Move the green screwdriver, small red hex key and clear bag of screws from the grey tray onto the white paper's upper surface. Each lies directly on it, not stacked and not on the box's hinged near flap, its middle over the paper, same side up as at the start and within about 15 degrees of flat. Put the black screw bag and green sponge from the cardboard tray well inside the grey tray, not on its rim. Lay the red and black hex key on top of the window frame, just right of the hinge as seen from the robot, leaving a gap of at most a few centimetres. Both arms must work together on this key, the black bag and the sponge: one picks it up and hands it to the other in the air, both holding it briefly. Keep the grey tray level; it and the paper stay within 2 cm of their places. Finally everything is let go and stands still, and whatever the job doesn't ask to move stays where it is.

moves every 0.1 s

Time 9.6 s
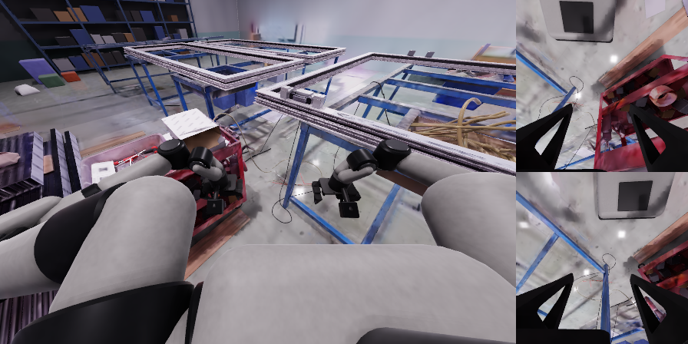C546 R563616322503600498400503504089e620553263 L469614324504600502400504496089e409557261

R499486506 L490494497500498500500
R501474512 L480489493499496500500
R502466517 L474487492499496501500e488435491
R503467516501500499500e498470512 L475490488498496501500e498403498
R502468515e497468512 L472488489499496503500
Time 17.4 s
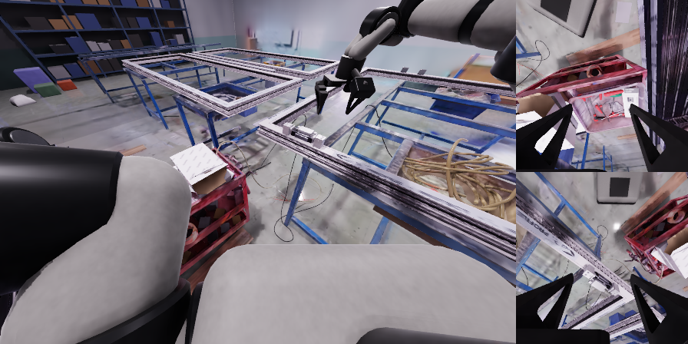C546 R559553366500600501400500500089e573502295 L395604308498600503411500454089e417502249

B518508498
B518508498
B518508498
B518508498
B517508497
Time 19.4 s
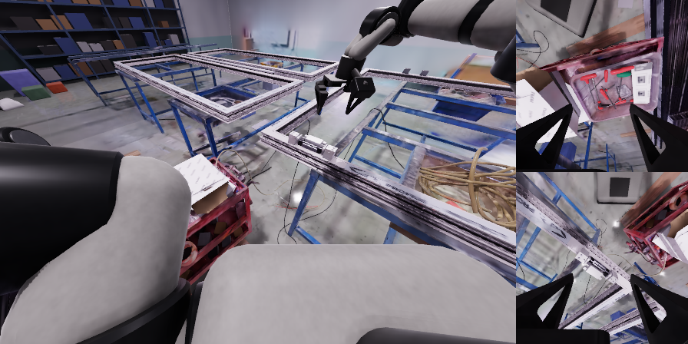C546 R563551367500600501400500498089e579501296 L400603305498600503412500452089e423501247

B518508497
B518507498
B518507498
B517507498
B517508498
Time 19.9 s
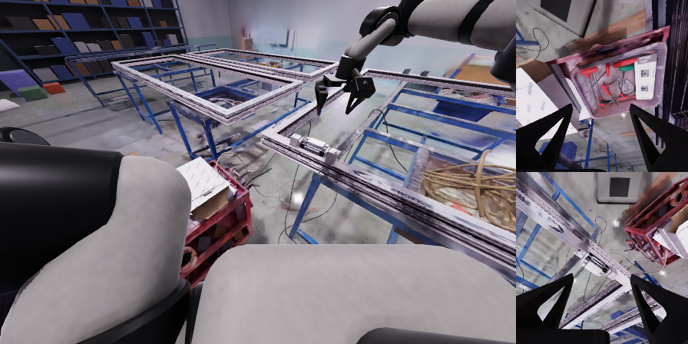C546 R559555364500600501400500500089e574505293 L395607305498600503412500453089e418504246

B517508498
B518508498
B518508498
B518507497
B518507498
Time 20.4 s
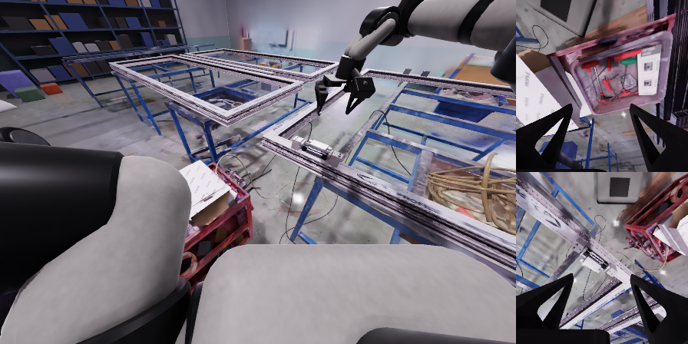C545 R558550368500600501400500498089e574500297 L395602306498600503412500452089e418499248

B518507498
B517508498
B517508498
B517508497
B518508497
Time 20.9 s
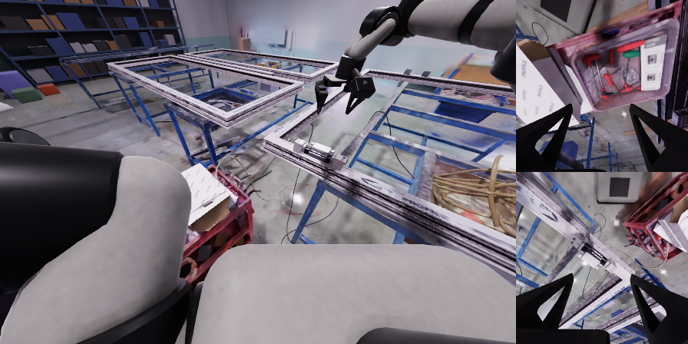C546 R559552365500600501400500500089e574502293 L395604305498600503412500453089e417501246

B518507498
B518507498
B518508498
B518508498
B518508498
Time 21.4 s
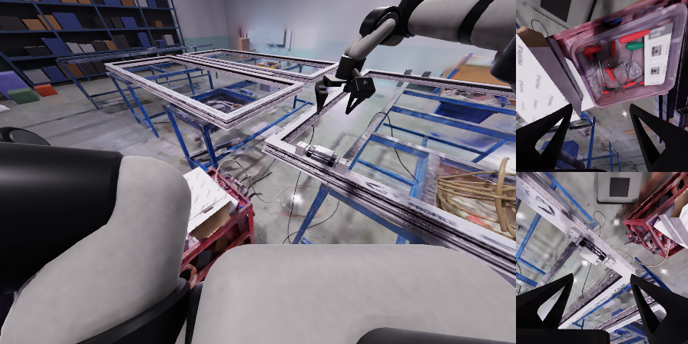C546 R561551366500600501400500501089e575500295 L396602309498600503411500454089e418500250

B518508498
B517507498
B513506498
B508504499
hold
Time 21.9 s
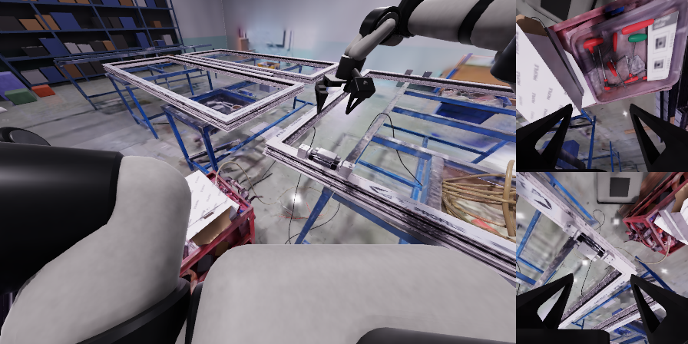C547 R559555368500600501400500499089e573505297 L395607308498600503412500453089e417505249

hold
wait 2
L498503501501498499500e498502500
L493516504502495499500e493513502
L488535508503492498500e487527506
L488551510503491498500e484538511
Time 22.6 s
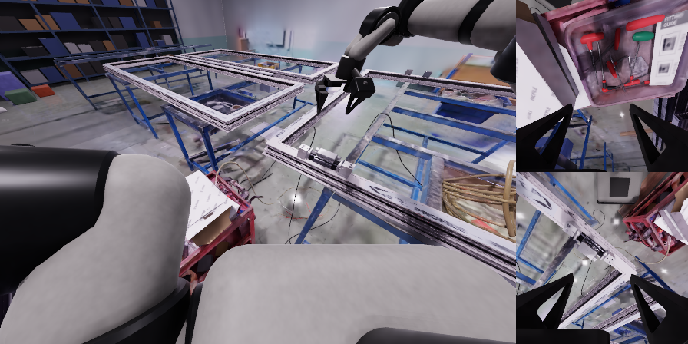C547 R559555368500600501400500499089e573505297 L390618308500600505417503445089e414512251

L491561510502490499500e486544516
L498564508499492500500e490545519
L504558509499495501500e494541521
L506546509499497501500e498532518
L504528504e500520512
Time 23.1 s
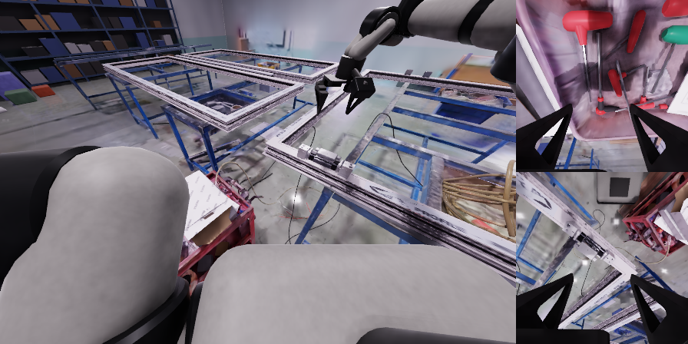C547 R559555368500600501400500499089e573505297 L390647310499600503424501435089e410532259

L501508505e500507506
L498498504
L496496503
L497497501
L498497501
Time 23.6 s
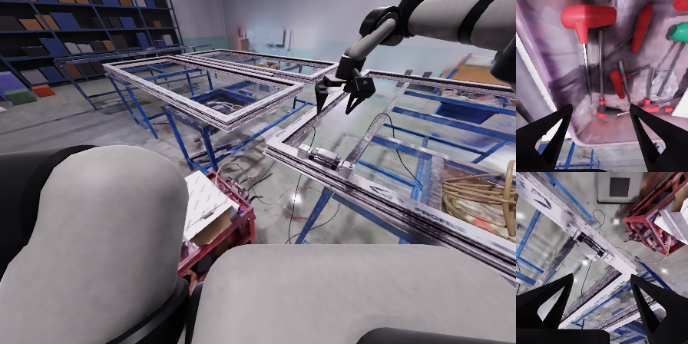C547 R559555368500600501400500499089e573505297 L390649310499600503424501435089e410534260

L498497501
L499497501
L499498500
hold
hold
R500499500500500500460 L499512501499499500460
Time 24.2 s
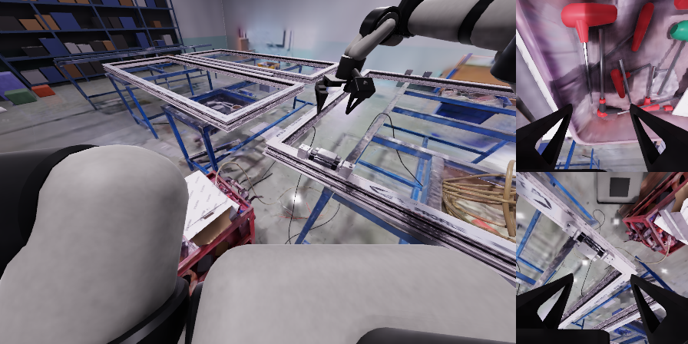C547 R559555368500600501400500499082e573505297 L389649311498600503424501435082e410534261

R500499500500500500460 L498522502500500500460
R500499500500500500462 L501526502500500500460
R500499500500500500483 L504517502500500498475
L501512504501500499491
L499511504
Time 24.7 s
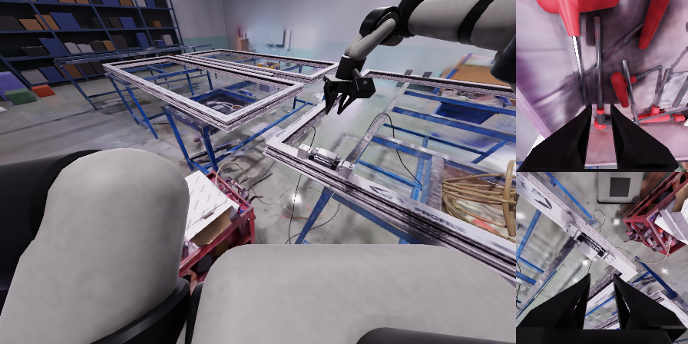C547 R559555368500600501400500499036e573505297 L388658311497600503424500435029e410541264

L499511502
L503510503
L502507504
L501506503
L501505502
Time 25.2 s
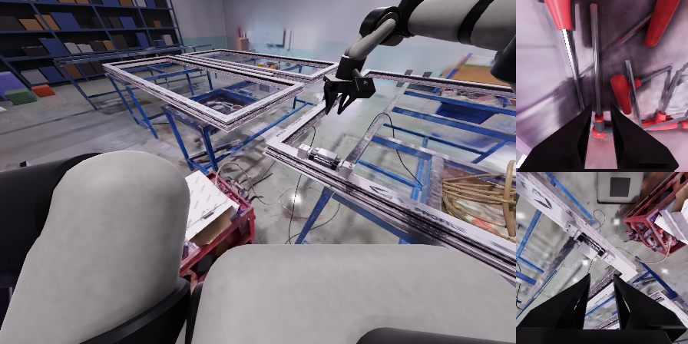C547 R559555368500600501400500499036e573505297 L387662311497600503424499435029e411545265

L501505502
L501505503
L501504503
L502503502
L502500502
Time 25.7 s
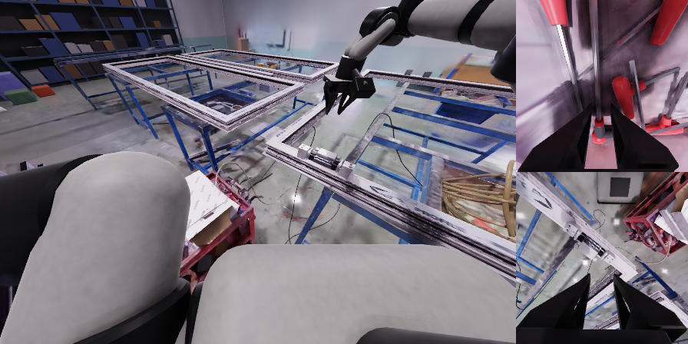C547 R559555368500600501400500499036e573505297 L387664312497600503424500435029e411547266

L501499502
L501499502
L501499502
hold
hold
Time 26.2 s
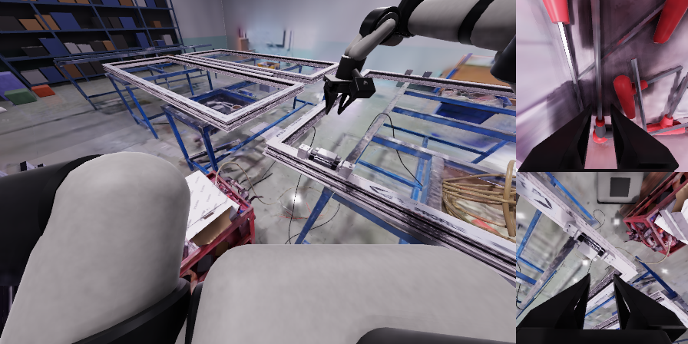C547 R559555368500600501400500499036e573505297 L387664312497600503424500435029e411547266

hold
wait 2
L500499499499500500471
L501499499499500500471
L500499500500500500486
L500499500500500500495
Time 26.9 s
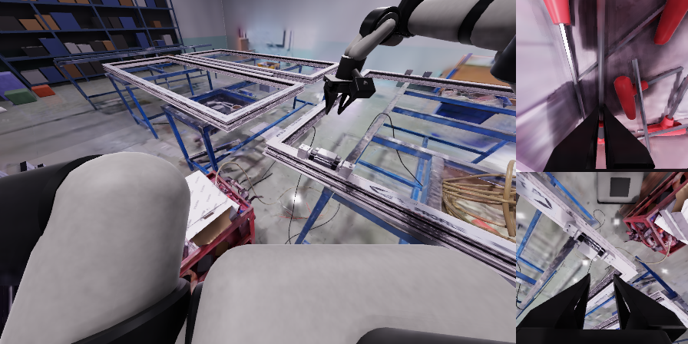C547 R559555368500600501400500499036e573505297 L388664312498600503424500435006e411546265

L500499500500500500495
L500499500500500500495
L498488502e499491499
L495458506499500500495e497470493
L492421506e497445483
L491395504500499502495e501428472
L495391494500498502495e506428464
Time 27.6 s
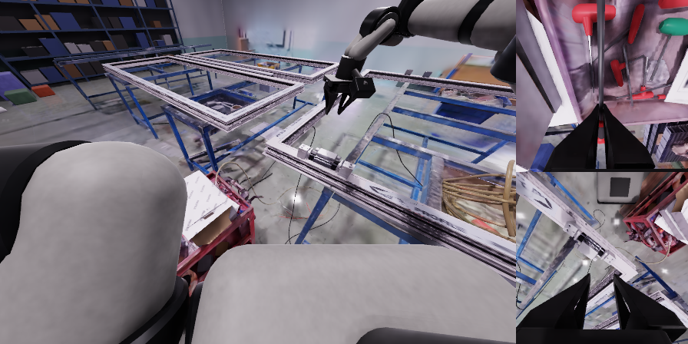C547 R559555368500600501400500499036e573505297 L388634314499600501424500435006e411529259

L504410484499499500495e510442463
L506443485e509464473
L502478489e504485488
L502496495
L502500497
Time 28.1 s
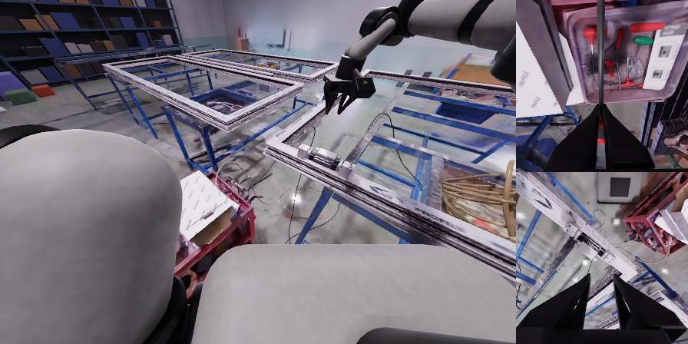C547 R559555368500600501400500499036e573505297 L389614310499600501424500435006e413515250

L502500497
L502500497
L501500498
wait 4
L508498503501500497495e500499500
L530496511503501490495e500500501
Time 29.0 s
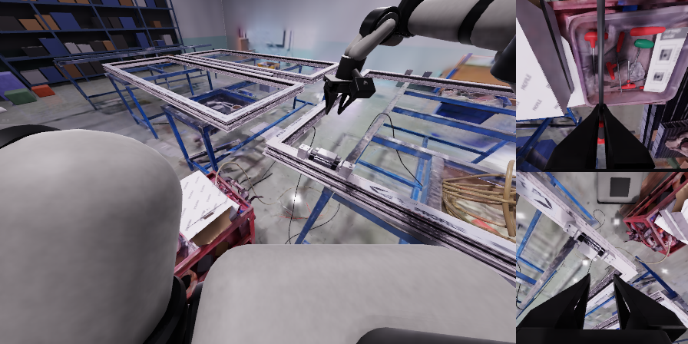C547 R559555368500600501400500499036e573505297 L392615310502600501425502434006e413515250

L559492519505501481495e500500502
L585484529507502474495e500501503
L597473530507502469495e500501504
L599463526507502467495e500501504
L591456521506502469495e500500503
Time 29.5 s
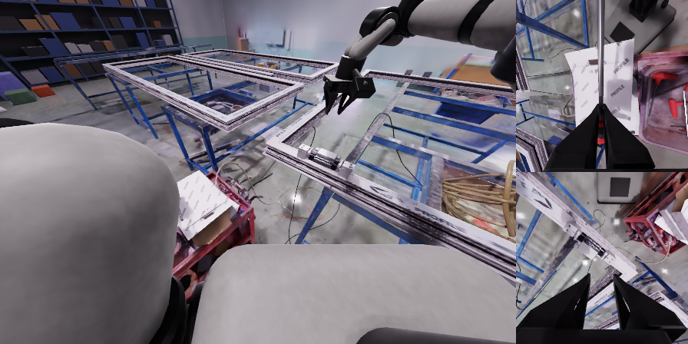C547 R559555368500600501400500499036e573505297 L436604321550586510435544438006e413516251

L579455515504503472495e500500503
L559461510503502478495e500500503
L535474505502501486495e500499502
L514488502501501495495e500499500
L503495502
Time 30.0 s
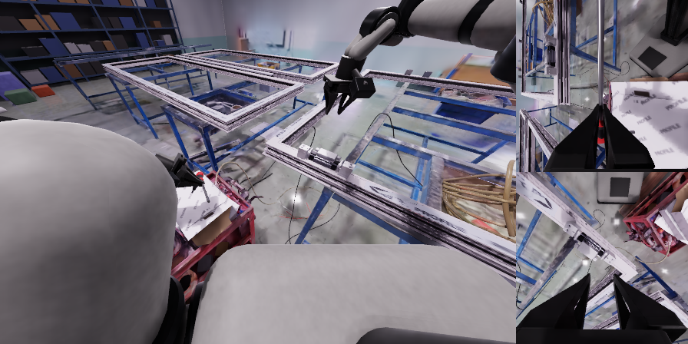C547 R559555368500600501400500499036e573505297 L457591324571569510448562441006e413516252

L500497502
L500497502
L500497502
L499498502
L499498502
L499498502
L499498502
L500498501
hold
L514495502500500494495e499502503
